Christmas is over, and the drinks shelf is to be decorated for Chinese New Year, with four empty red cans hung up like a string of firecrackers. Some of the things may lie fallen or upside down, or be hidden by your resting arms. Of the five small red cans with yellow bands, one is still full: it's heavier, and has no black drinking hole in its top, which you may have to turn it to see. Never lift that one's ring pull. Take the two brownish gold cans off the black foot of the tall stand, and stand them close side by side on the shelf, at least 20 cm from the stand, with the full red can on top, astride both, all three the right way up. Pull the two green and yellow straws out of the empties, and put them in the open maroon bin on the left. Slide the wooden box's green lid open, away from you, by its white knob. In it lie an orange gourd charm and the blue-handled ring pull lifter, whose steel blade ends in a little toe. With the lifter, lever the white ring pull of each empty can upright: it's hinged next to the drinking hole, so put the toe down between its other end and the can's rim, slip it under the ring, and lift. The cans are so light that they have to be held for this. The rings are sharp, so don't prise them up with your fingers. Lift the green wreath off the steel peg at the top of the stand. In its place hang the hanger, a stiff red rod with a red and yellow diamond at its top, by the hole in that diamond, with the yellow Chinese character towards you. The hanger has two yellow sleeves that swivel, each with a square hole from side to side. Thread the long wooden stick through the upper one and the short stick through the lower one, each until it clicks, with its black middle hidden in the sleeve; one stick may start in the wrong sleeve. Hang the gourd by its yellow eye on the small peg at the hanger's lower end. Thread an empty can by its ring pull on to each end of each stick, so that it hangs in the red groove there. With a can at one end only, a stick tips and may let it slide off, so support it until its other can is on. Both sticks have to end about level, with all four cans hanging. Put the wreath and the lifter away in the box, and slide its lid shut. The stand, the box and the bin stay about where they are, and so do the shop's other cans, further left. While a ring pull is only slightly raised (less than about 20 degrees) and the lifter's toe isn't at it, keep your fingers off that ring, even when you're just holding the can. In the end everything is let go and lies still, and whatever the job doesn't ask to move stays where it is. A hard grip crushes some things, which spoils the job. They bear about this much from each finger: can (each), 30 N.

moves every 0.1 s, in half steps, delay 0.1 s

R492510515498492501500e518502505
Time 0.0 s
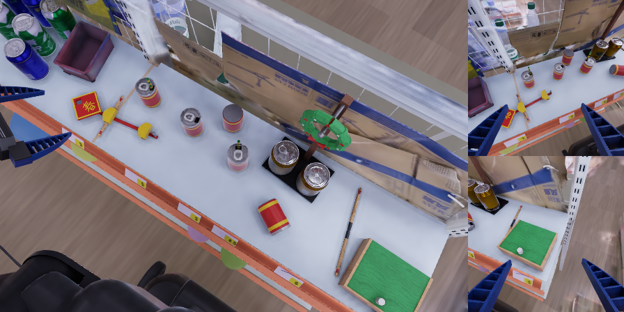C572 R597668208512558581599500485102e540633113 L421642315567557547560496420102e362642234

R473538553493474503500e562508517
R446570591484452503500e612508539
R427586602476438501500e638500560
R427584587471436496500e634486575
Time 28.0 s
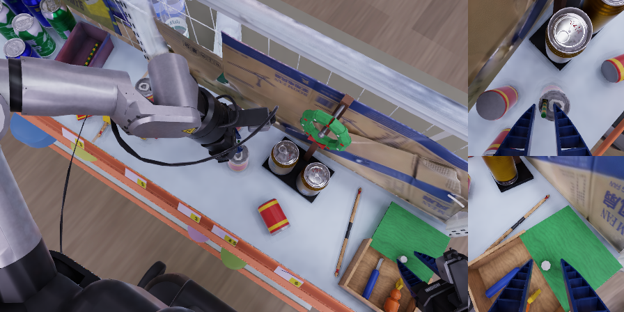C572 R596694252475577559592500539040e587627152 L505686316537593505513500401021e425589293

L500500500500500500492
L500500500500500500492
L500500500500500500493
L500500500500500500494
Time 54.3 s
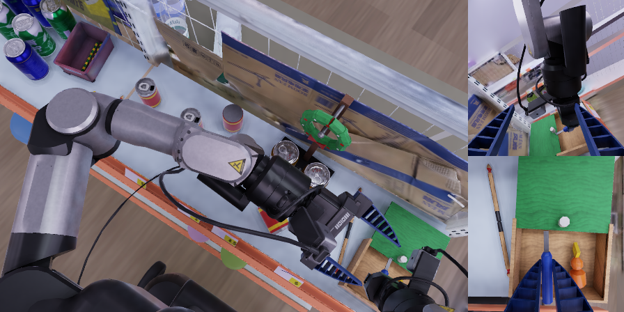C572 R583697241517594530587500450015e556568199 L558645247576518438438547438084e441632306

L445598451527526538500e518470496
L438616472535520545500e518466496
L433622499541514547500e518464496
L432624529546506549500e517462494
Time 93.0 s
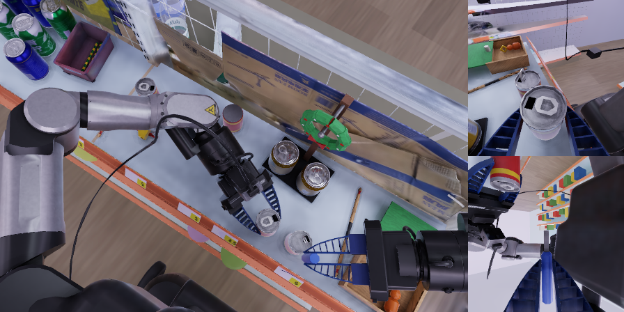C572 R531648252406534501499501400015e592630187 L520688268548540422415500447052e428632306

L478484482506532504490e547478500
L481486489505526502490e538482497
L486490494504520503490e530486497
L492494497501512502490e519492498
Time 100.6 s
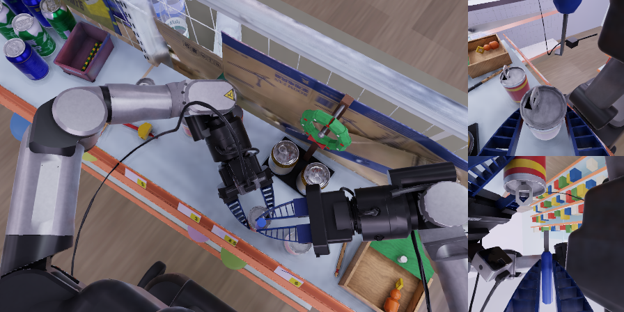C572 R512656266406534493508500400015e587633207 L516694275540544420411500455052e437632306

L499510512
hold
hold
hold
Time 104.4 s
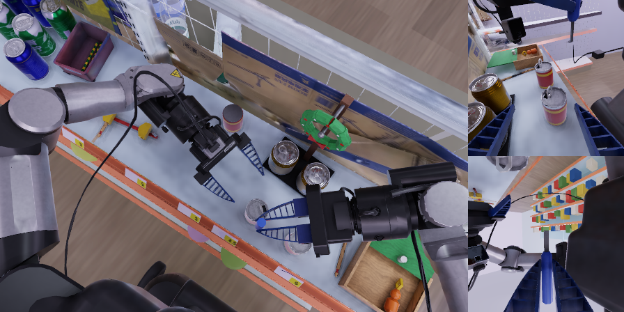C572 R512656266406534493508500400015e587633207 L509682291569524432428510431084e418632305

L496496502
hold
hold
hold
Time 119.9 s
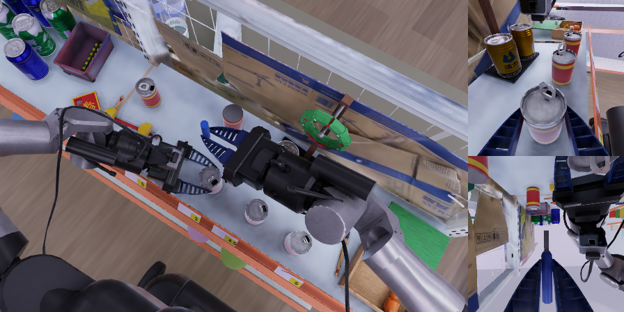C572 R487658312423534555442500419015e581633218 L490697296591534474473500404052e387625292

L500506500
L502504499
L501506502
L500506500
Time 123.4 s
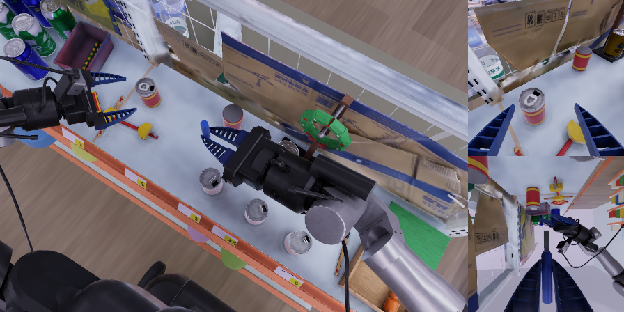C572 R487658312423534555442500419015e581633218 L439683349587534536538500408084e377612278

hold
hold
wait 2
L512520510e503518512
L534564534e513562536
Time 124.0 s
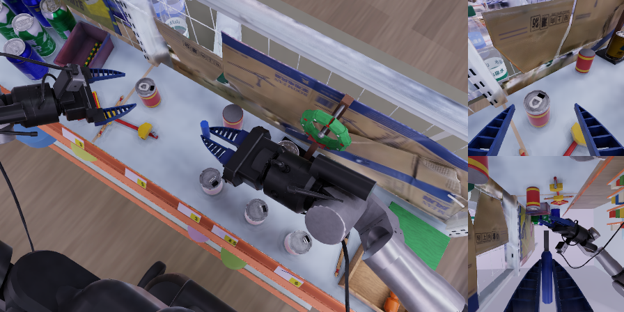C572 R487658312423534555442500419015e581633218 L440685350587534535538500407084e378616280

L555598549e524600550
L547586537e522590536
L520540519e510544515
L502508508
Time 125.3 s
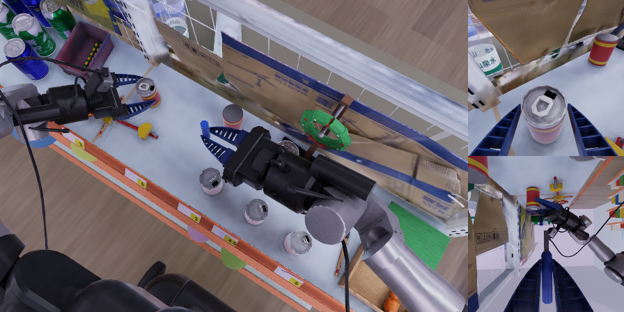C572 R487658312423534555442500419015e581633218 L448699357587534535538500407059e381628286

L500500500500500500484
L500500500500500500484
L500500500500500500484
L500500500500500500492
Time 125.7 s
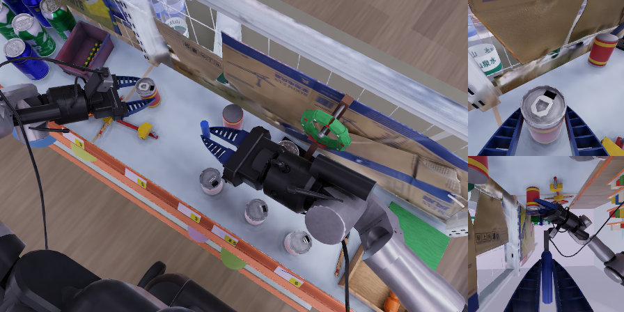C572 R487658312423534555442500419015e581633218 L448699357587534535538500407052e381628286

L500500500500500500492
L500488500500500500492
L500478500
L500468500
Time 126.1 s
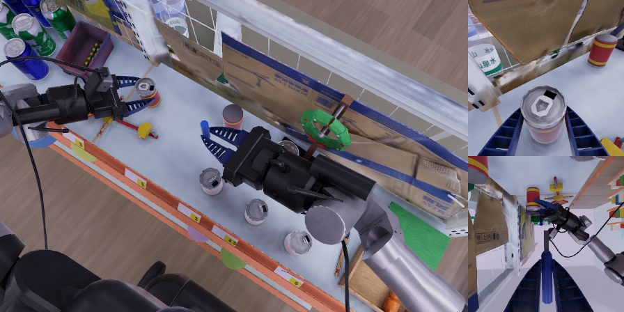C572 R487658312423534555442500419015e581633218 L448698357587534535538499407052e381627286

L503480501
L503490501
hold
hold
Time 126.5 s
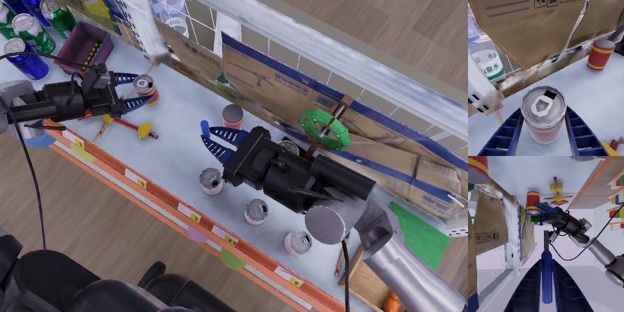C572 R487658312423534555442500419015e581633218 L448695357587534535538499407052e380625286

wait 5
L519498484500506500490e500498500
L570494442496522497490e504494503
L621482388494542496490e507490505
L644470348496556497490e507488505
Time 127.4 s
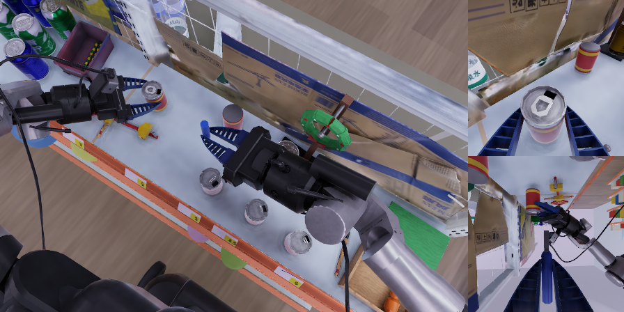C572 R487658312423534555442500419015e581633218 L461694345592534521523497403052e381624286

L632460338502558499490e507486505
L602460357506550499490e506488504
L558472405506534499490e504492503
L521488461504514498490e503496501
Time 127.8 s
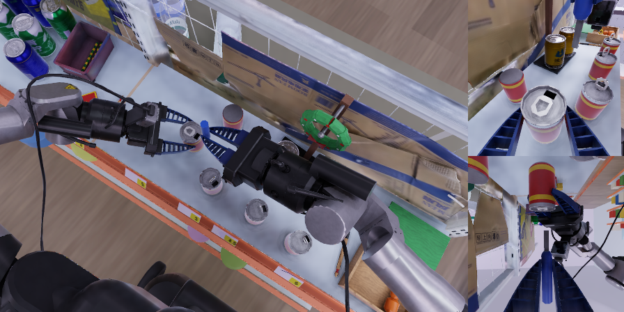C572 R487658312423534555442500419015e581633218 L482687317593534489488499401052e382622287

L504498494
hold
hold
hold
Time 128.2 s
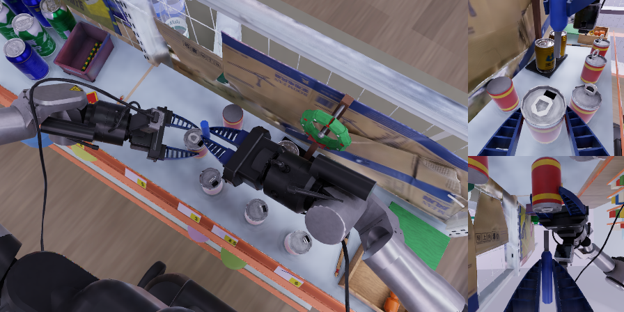C572 R487658312423534555442500419015e579633220 L482687316593534488487500401052e382621287

hold
R486506513501502497490e489498514
R452522539e463504547
R418532551500498496490e439510572
R424530541e443508561
R460512519e470502530
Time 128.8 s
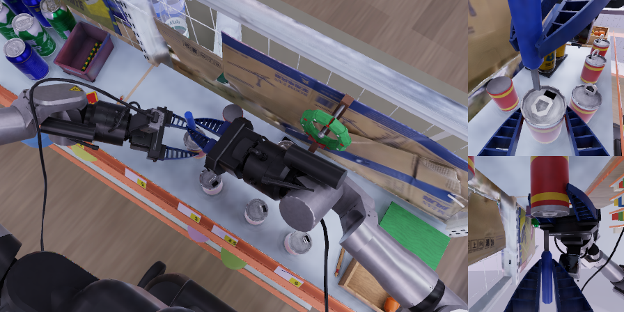C572 R475663320424536555442501419015e574634227 L482687316593534488487500401051e382621287

R492506506
hold
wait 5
R500506500
R499510498
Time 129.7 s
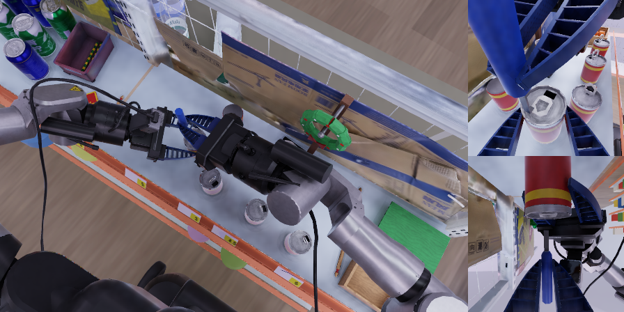C572 R474664321424536555442502419015e571634230 L482687316593534488487500401051e382621287

R499512498
R498512496
R498512496
R498514496
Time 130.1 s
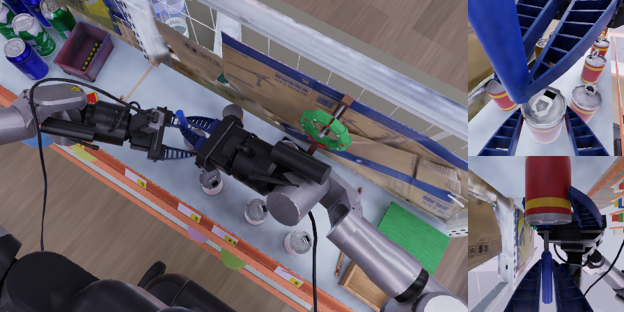C572 R474666321425536555442502419015e571635229 L482687316593534488487500401051e382621287

R498510496
R498508496
R499504498
R499506498
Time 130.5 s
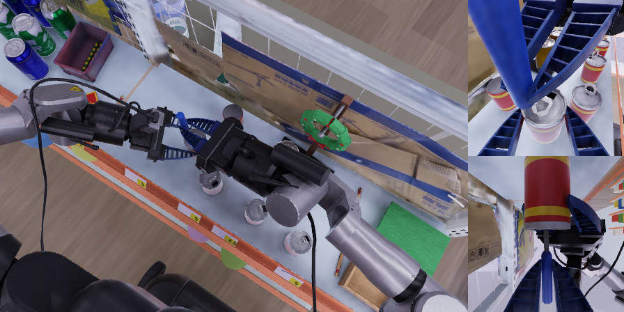C572 R474668321425536555442502419015e571636229 L482687316593534488487500401051e382621287

R499506498
R499504498
R500504500
hold
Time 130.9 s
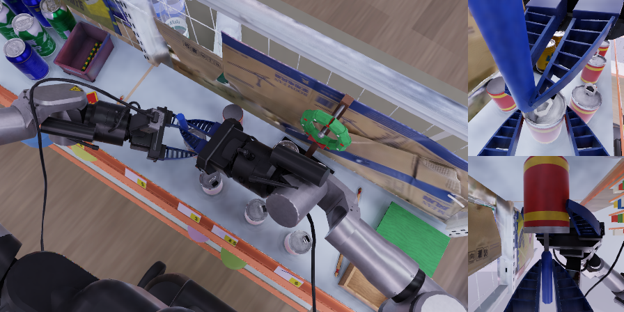C572 R474669320424536555442502419015e571637229 L482687316593534488487500401051e382621287

hold
hold
R502500499
R503500496
R505500496
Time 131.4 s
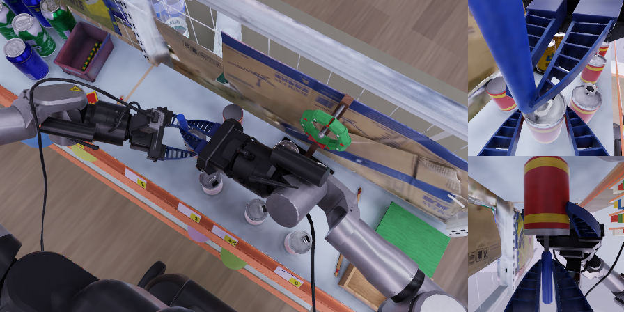C572 R474669320424536555442502419015e571637229 L482687316593534488487500401051e382621287

R505500496
R504498498
R502496499
R502490499
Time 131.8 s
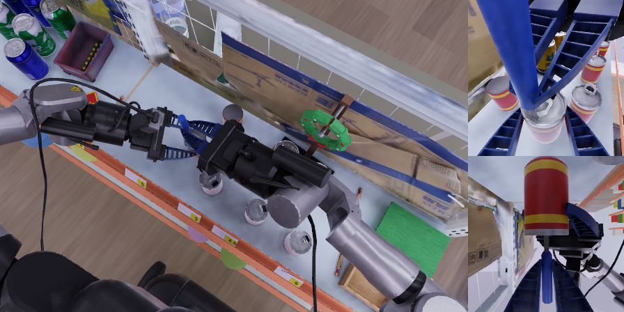C572 R475669320424536555442502419015e571637229 L482687316593534488487500401051e382621287

R502486499
R501482497
R503482496
R505482496
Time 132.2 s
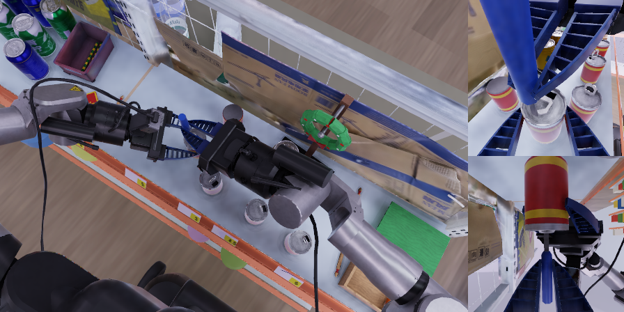C572 R475667320424536555442501419015e572636228 L482687316593534488487500401051e382621287

R505482496
R506484495
R508484494
R509486491
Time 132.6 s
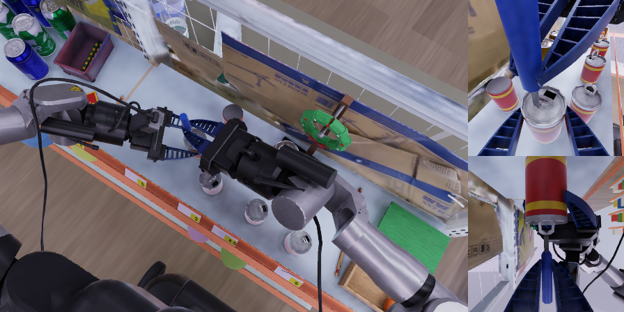C572 R476665319424536555442501419015e573634227 L482687316593534488487500401051e382621287

R509488491
R510492493
R508494494
R508496494
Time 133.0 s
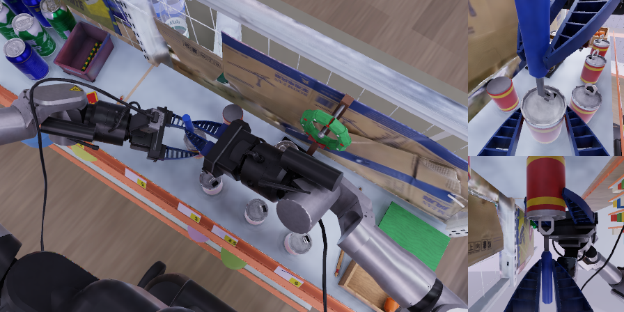C572 R478663317424536555442502419015e575634226 L482687316593534488487500401051e382621287

R508498494
R505498496
hold
R498498501
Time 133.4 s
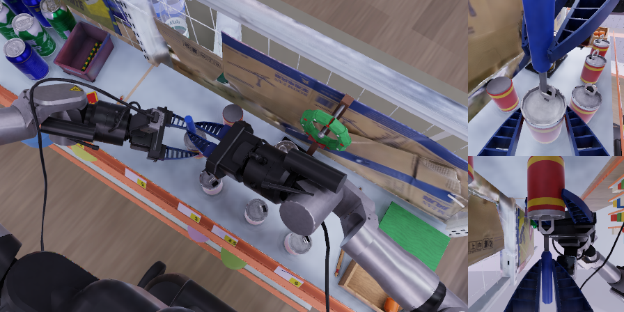C572 R479663317424536555442501419015e575634225 L482687316593534488487500401051e382621287

R496496502
R495494503
R493494503
R494496505
R495496504
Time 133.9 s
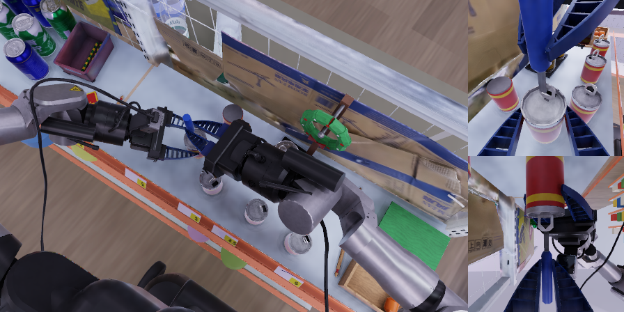C572 R478662318424536555442501419015e575633226 L482687316593534488487500401051e382621287

R497488504
R496480502
R496484502
R500492500
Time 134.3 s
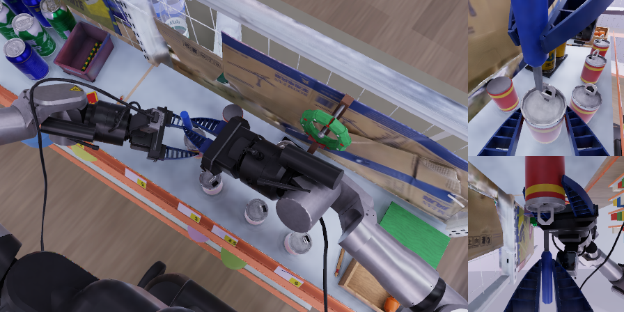C572 R477659318424536555442501419015e574632226 L482687316593534488487500401051e382621287

hold
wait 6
R514496493504500498490e512502488
R556484473513500496490e539514452
R606472448526498490490e567528405
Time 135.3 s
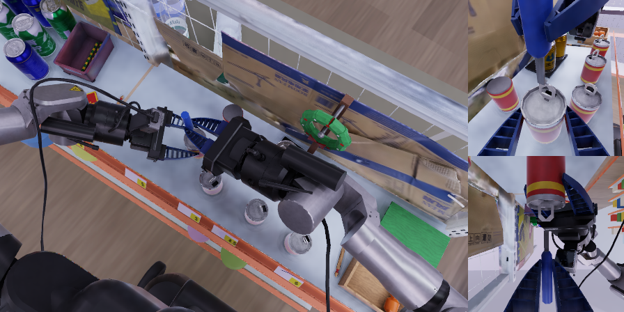C572 R481658315425535556443506418015e578632220 L482687316593534488487500401052e382621287

R637476425532498480490e574530368
R633486409533498471490e563520356
R607500408528498466490e544506370
R565504437517498476490e524498413
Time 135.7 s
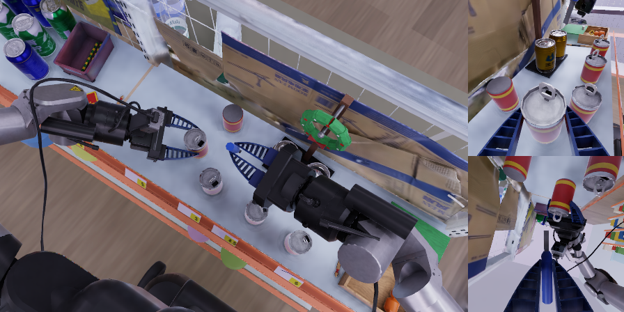C572 R506655299430536561450536421015e589635200 L482687316593534488487500401052e382621287

R526504472506500490490e508498463
R506500495
hold
hold
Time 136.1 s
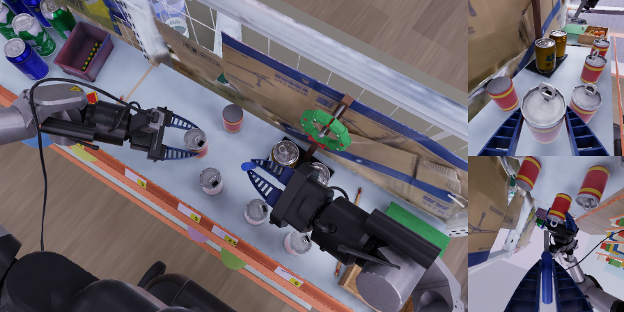C572 R509656295431538562452540422015e591635192 L482687316593534488487500401052e382621287

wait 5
R506502499502500499490e500504496
R522508496505500493490e501508484
R544520490510502484490e504510467
R567532483514502473490e504508449
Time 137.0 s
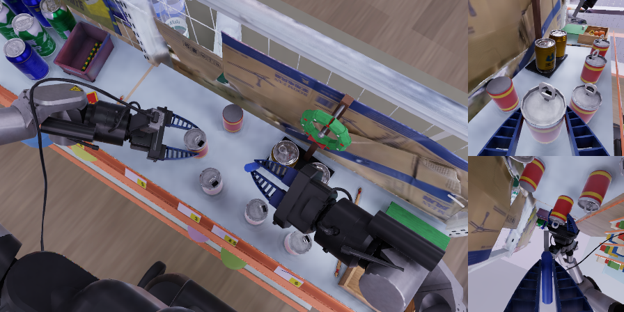C572 R513657295434538564454547425015e591636188 L482687316593534488487500401052e382621287

R584542472516502464490e504506436
R600552463516502455490e501504424
R610562451514498446490e497498417
R616570437511494441490e494488414
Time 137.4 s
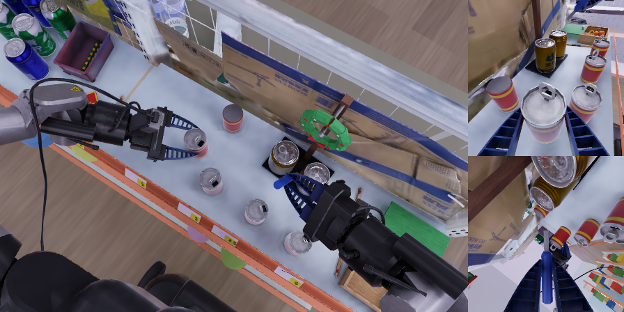C572 R533667288448549569473568432015e591636175 L482687316593534488487500401052e382621287

R618574427506490435490e491478413
R615578415501486428490e488468419
R608572407496480428490e485458427
R598568399488474430490e483452437
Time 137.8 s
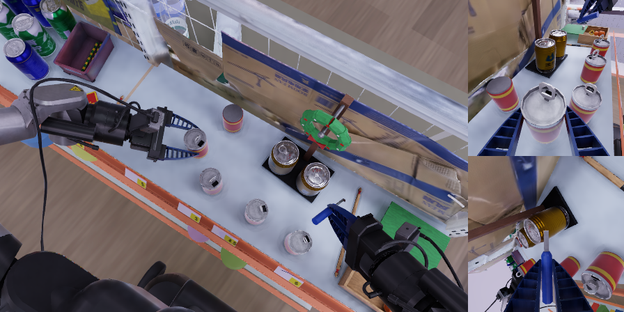C572 R556681272470568567518573434015e589631160 L482687316593534488487500401052e382621287

R589562399483470433490e484450452
R576552405479466439490e485450465
R563542414478466446490e487450477
R550532425480468454490e489456486
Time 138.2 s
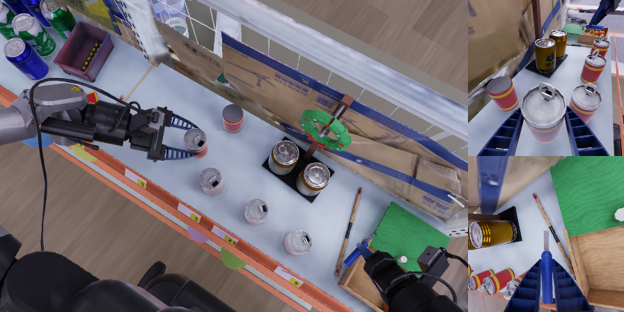C572 R573692253491584553562546437015e587622152 L482687316593534488487500401052e382621287

R536526438481470465490e491464491
R526518454483478475490e495474498
R516510472490486485490e497484499
R503504488497494495490e497492499
